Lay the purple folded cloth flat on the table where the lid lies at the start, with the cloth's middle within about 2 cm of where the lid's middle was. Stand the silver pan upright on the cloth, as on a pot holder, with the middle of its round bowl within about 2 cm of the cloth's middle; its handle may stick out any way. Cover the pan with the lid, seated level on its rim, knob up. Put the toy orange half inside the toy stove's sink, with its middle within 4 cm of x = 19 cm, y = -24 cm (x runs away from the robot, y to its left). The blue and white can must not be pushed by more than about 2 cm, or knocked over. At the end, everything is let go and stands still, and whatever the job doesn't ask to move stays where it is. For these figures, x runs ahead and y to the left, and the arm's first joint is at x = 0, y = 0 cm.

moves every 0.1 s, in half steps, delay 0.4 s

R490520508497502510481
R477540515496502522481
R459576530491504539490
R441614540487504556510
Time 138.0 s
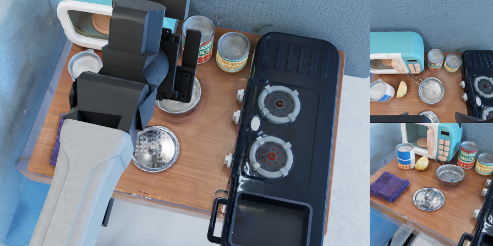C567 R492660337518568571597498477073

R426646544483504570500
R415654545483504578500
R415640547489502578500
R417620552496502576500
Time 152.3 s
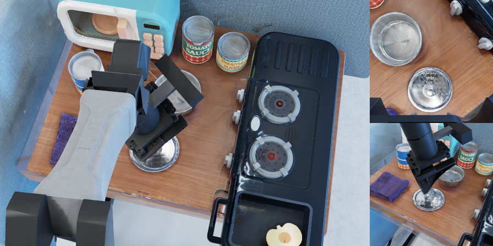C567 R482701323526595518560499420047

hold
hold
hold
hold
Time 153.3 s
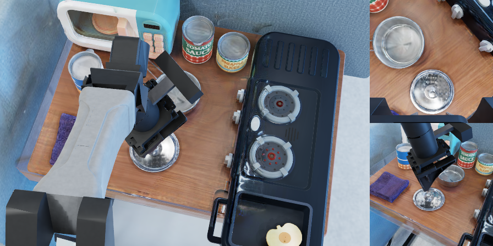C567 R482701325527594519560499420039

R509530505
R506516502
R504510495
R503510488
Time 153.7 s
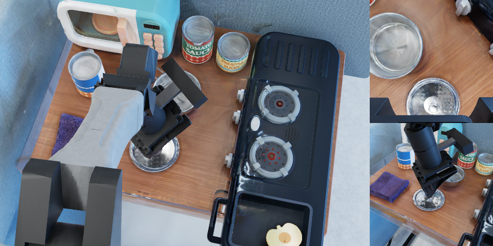C567 R484710327528594518559498419039

R502512486
R502512484
R500510485
R498506491
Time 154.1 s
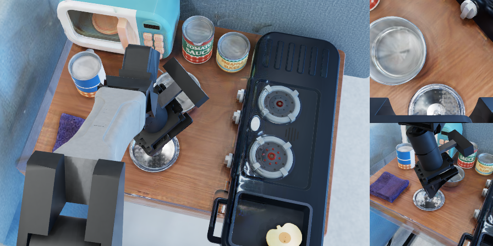C567 R485712329528594520559500419039

hold
hold
hold
R500500500501500502461
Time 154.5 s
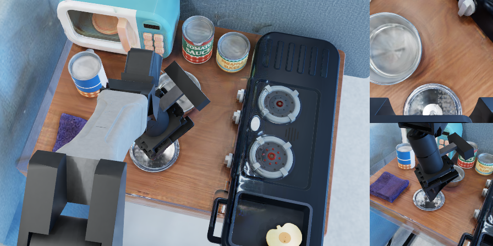C567 R485713327528594519560498420039

R500498500501500502461
R500498500500500500475
R500498500500500500488
R500498500500500500488
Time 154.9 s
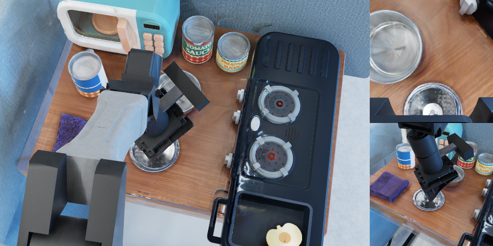C567 R485713327527594519560499420033

R500498500500500500488
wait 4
R500476500
R500454500
R501410504
R504372518
R519380561
R530412587
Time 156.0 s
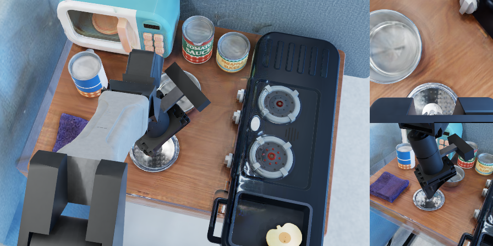C567 R485713326526595518560499420013

R537464599
R537506599487500501490
R528518574487498503490
R521510560491498502490
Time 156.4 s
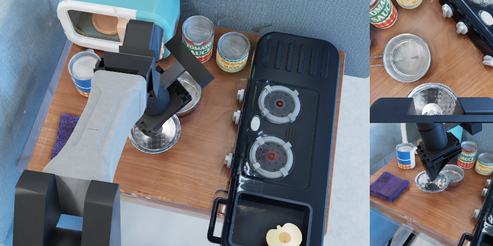C567 R487696334527594523560502420013

R512498530
R506494514
hold
hold
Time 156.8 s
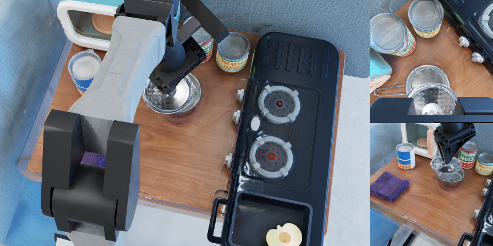C567 R493695350527594520560500420013

hold
R503500505
R503500505
R501502504
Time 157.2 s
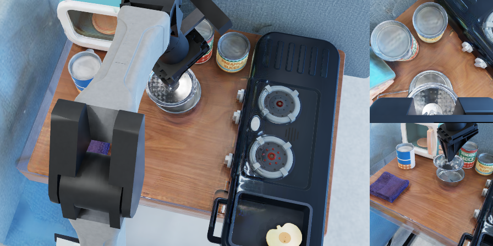C567 R494694352527594520560500420013

hold
hold
hold
hold
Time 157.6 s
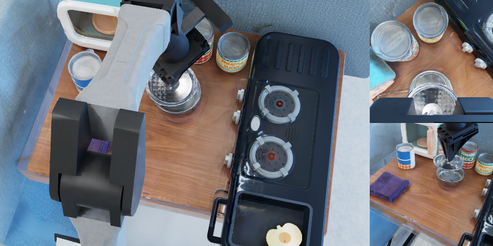C567 R494694353526594519560499420013

hold
R508522508
R516544517
R518556519
R514558516
R506548508
R501540504
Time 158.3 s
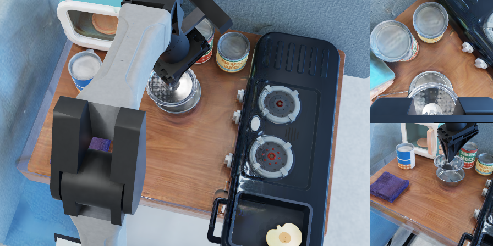C567 R494696354526595518560499420013

R499530502
R499522502
R499516498
R499514496
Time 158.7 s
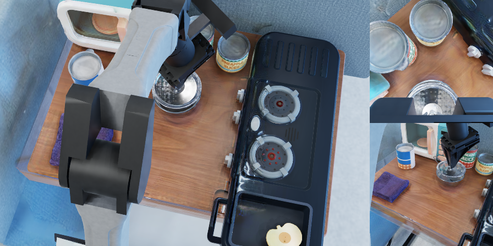C567 R496703355526595518560499420013

R497516495
R498514493
R498512493
R499506498
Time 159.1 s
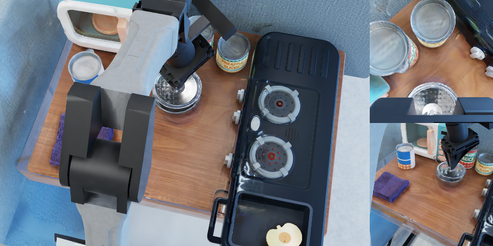C567 R496704356527594520560500420013

hold
hold
hold
hold
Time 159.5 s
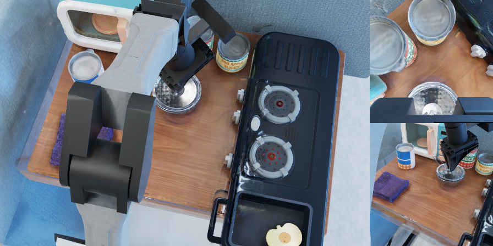C567 R496706355526595519560499420013

hold
R500500500500500500540
R501500498500500500540
R500500500500500500540
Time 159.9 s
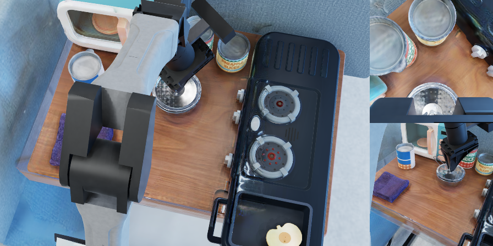C567 R496706356526594519560499420013

R501500498500500500524
R501500498500500500505
hold
hold
hold
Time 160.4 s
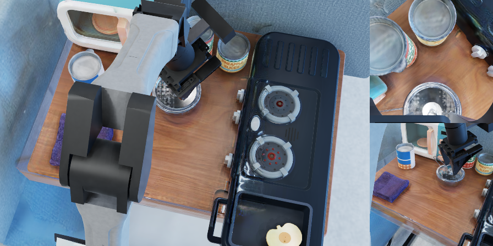C567 R496706356527594519560499420057

hold
R496472499
R495446496
R467428470
R439412448502502501500
R401430423501506502500
R371462409499510504500
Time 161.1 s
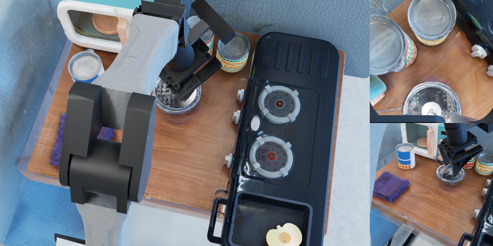C567 R496706355526595518560499420061

R360498406494514507500
R361518408492518506500
R363518423495522505500
R363512434499524504500
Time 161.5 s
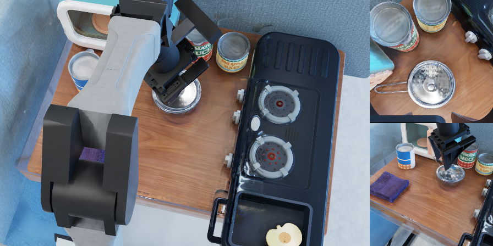C567 R486696348525595520562500421061

R390524464503524503500
R417542484504524501500
R461546500504522499500
R487548511504518499500
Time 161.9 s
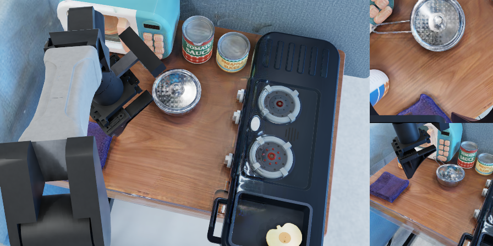C567 R459701332521597513561497421061

R499532512505512497500
R501516513507508498500
R500504515507506498500
R501502511505506497500
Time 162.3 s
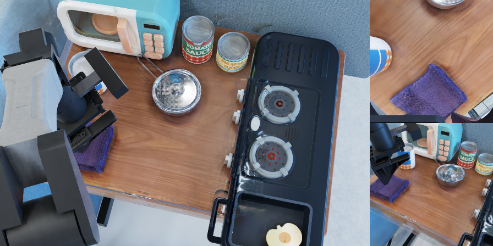C567 R448706328520597511557497418061

R502500507503506497500
R505500505503504497500
R505500505
R503500503
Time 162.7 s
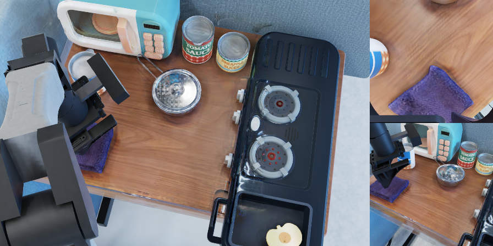C567 R448709329520597512555499416061

hold
hold
hold
hold
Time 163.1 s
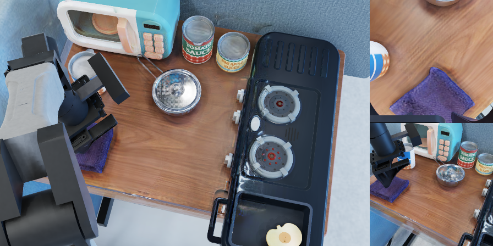C567 R448709330521597512553499415061

R504510499
R511518497
R514524495
R514524495
R529516500
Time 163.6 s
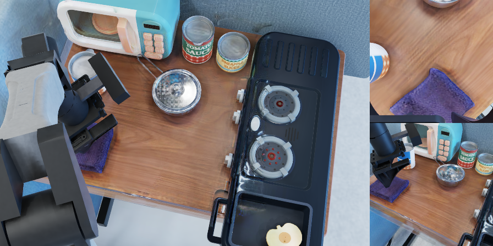C567 R448709330522597513553499415061

R544508499
R568506496
R586504490
R593504486498494499500
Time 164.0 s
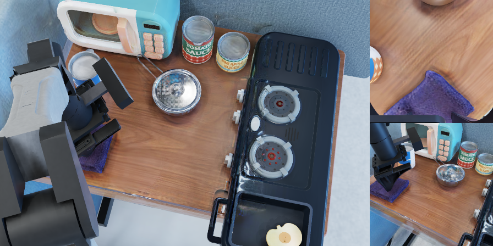C567 R450712329522597512552499415061

R591502485496492499500
R589502485496490499500
R587502484496488499500
R586502482498488499500
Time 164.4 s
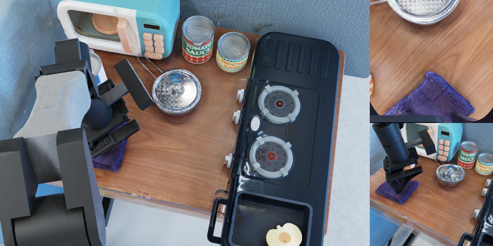C567 R460713330522597513549501413061

R586500480498488499500
R572500480498488499500
R557500480498486499500
R531496484498486499500
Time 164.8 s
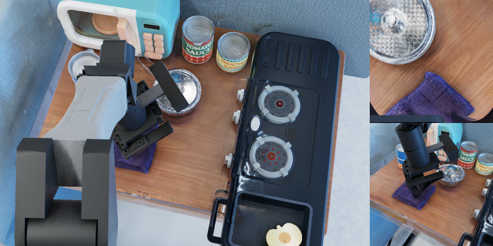C567 R475713329522597512548500412061

R512490487498488499500
R503484488498490501500
R501476490498492501500
R499476489499494502500
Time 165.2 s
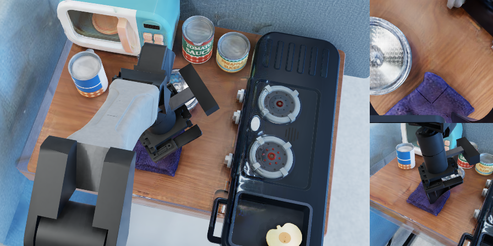C567 R486713328522597512549500413061

R500476494
R499478498
R500480500
R499480502
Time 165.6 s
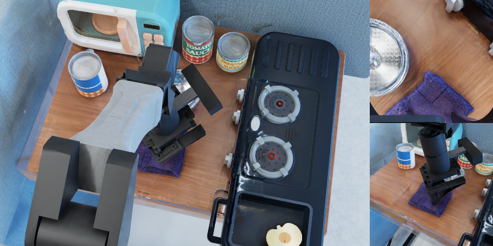C567 R487713327522597512551499414061

R499480502
R501480504
R501486504
R498492506
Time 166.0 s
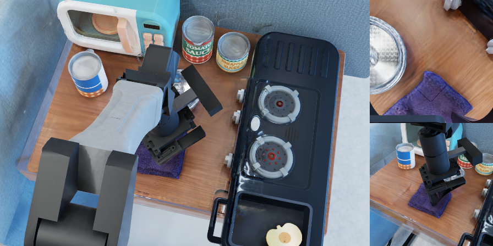C567 R487712326522597511551498414061

R499498504
hold
hold
hold
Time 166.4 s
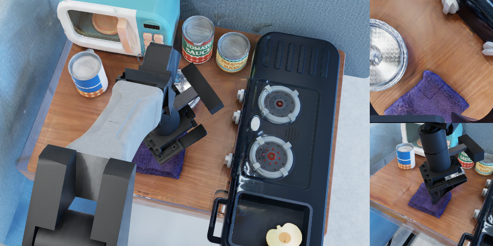C567 R488710325522597512552499415061

R500476506500500500485
R501454513500500500485
R501444525505476489494
R499448533508452477508
R498460537508432469500
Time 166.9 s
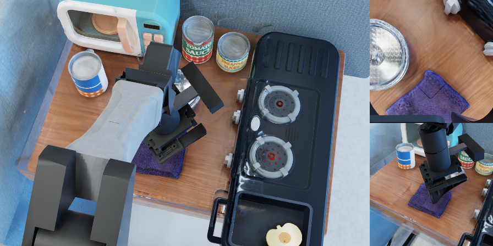C567 R487710326521597512553499415057

R499468548511420461500
R510476563519414462500
R515480575527412462500
R514488578533412463500
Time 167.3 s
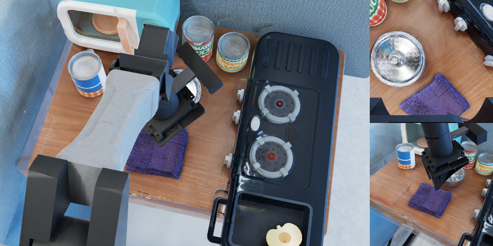C567 R487702330523595520563501422046

R506500576532410467500
R499508581535406472500
R495506588538404475500
R493506587543404481500
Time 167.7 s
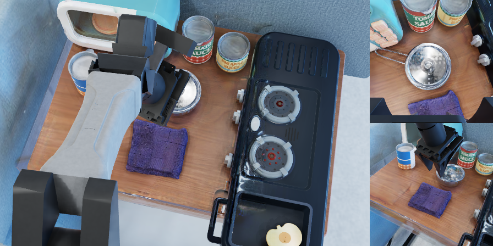C567 R488697338526588539588494454044

R496506584545404485500
R492514576544406489500
R485524569541408493500
R478530552532422496500
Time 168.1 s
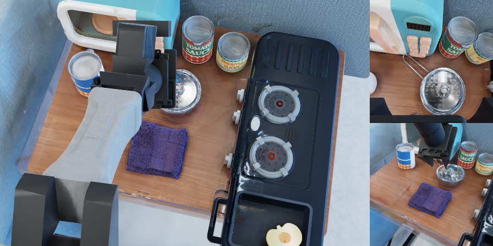C567 R489699349511577563599486500044

R473526538526434497500
R473518522517456498500
R478514511511472499500
R486514505506484500500
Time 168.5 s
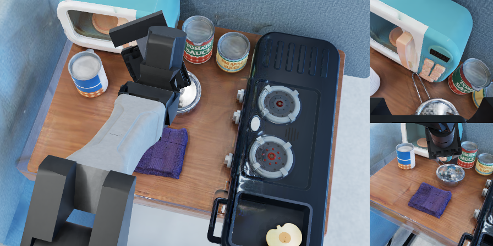C567 R491699359488564576593480531044

R493518502502492501500
R496522499
R497524497
R499522496
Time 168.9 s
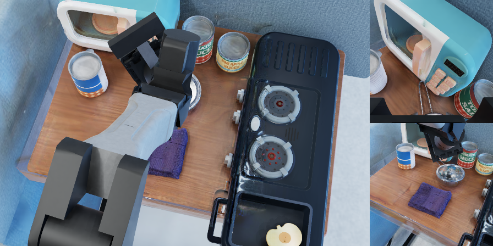C567 R489699362472557577584476548044

R500518494
R500512494
R499508496
R499504498
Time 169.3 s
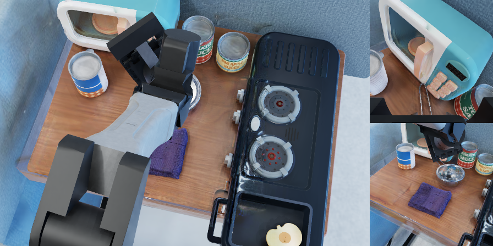C567 R488700363470556578583475550044

hold
hold
hold
R496510505
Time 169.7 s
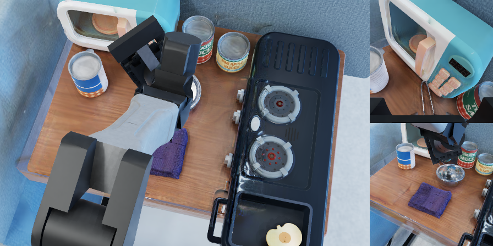C567 R488702363470556577583476550044

R493520511
R491528516
R493528519
R488524520
R489520524
R491518525
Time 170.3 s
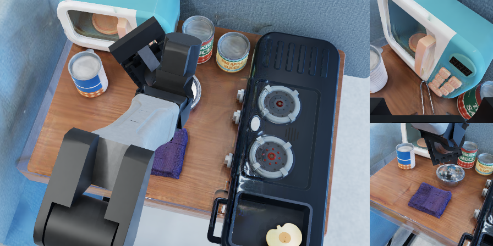C567 R488704363470557577583476550044

R493520525502506499500
R496508522502506499500
R500502515502506501500
R502500509
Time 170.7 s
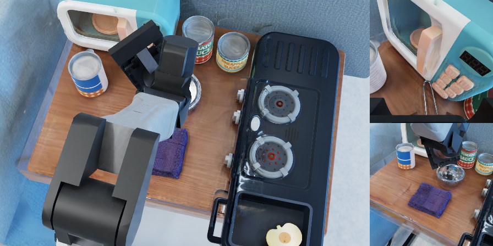C567 R487710365468557576582477552044

R502498507
R502498507
R503498505
R503498505
